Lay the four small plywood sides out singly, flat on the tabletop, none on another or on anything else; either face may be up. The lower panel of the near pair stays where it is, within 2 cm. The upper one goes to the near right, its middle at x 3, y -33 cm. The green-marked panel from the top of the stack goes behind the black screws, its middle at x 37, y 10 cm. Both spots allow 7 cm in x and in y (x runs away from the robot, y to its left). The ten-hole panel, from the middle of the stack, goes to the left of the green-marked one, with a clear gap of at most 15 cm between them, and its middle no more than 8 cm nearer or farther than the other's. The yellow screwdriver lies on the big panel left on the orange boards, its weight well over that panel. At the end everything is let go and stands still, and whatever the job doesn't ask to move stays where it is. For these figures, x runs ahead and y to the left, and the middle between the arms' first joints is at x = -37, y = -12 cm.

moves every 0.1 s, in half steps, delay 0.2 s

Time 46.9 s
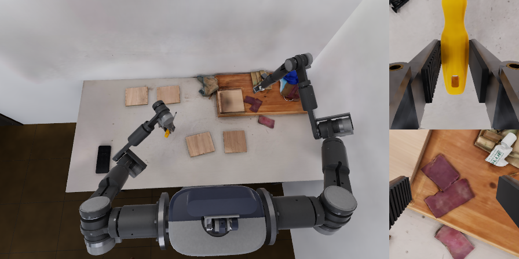C571 R587779408489597521588500547073e634727325 L454802352500600499595499468025e406755303

L590488542501478480490
L606486549501478476490
L614482552501476474490
L614482552501474476490
L616482552501476476490
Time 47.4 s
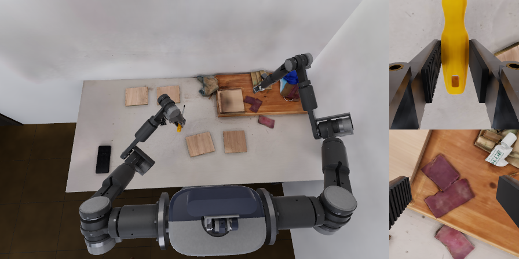C571 R587779408489597521588500547073e634727325 L476799363519598501597482486025e416753306

L616482552499476474490e535472520
L614482552499476474490e527470521
L605484555501476478490
L612482552501476476490
L614482550501476476490e540476510
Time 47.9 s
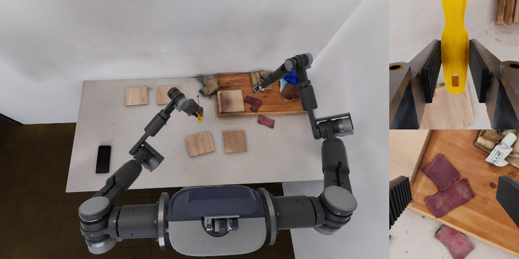C571 R587779408489597521588500547073e634727325 L506795378539592509591460510025e428747309

L614484550501476476490e535472512
L608488551501478478490
L608490547501478478490
L594508539501486486490
L576530534500494494490e512410547
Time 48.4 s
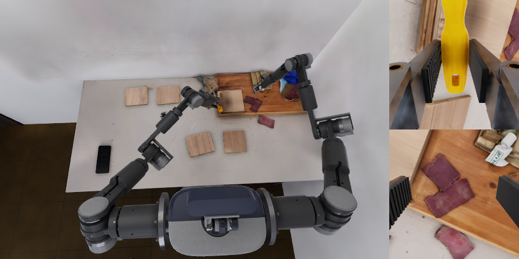C571 R587779408489597521588500547073e634727325 L535792392555580522575440529025e438739312

L543536528
L517536525
L507526512
L493514512
L498508502
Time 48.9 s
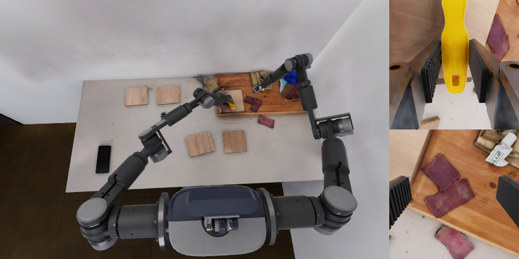C571 R587779408489597521588500547073e634727325 L548800397557579523572438531025e443724319

hold
hold
hold
L500498500500500500514
L500496500500500500514
L500496500500500500514
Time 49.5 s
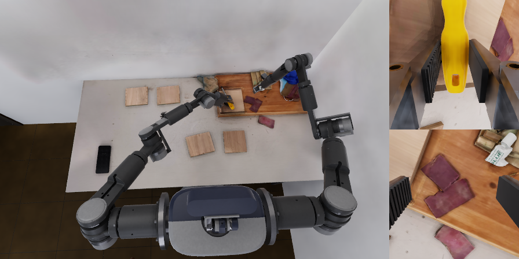C571 R587779408489597521588500547073e634727325 L548801397557579523572439531025e443722320

L498494500500500500507
L484474495
L472454491
L455432488e440538501
L447418483e440542495
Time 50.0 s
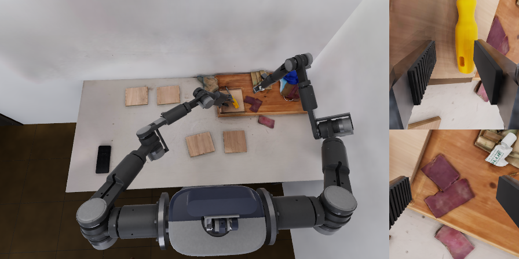C571 R587779408489597521588500547073e634727325 L546795396557579523572438532036e438723321

L465436484
L470454493
L484478497
L494494502e502508496
Le506510494
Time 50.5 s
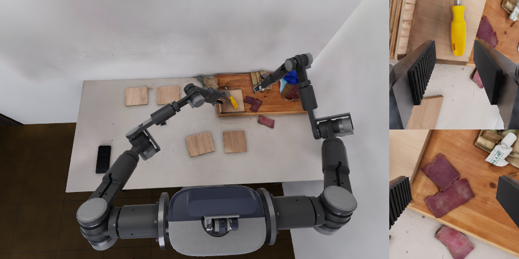C571 R587779408489597521588500547073e634727325 L537781393557579523572438531037e427727321

hold
hold
hold
hold
hold
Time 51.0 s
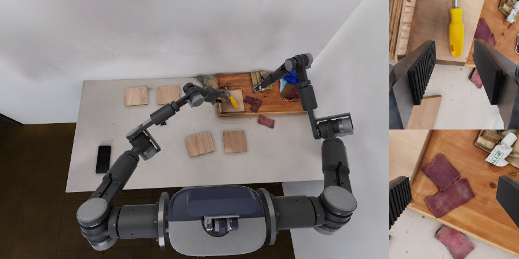C571 R587779408489597521588500547073e634727325 L536781394557579524572438532037e427728321

hold
hold
hold
hold
hold
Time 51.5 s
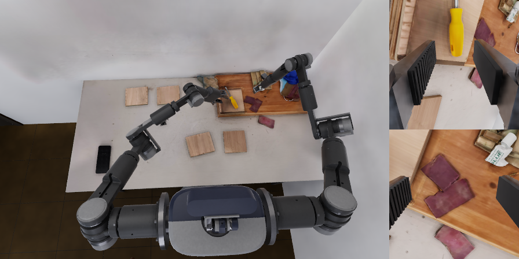C571 R587779408489597521588500547073e634727325 L536781394557579523572438532037e427728321

hold
hold
hold
hold
